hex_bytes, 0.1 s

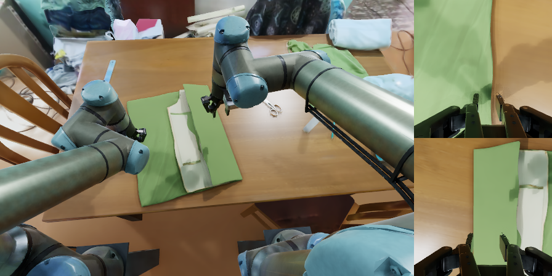R 67 592 405, 0 100 0, -96 0 -27, 44. L -260 722 332, 0 100 -1, -96 0 -27, 28. Camera 749, 3 89 46, 100 -3 0

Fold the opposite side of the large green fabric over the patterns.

85D6C6785800800800229803803812800800800AD1
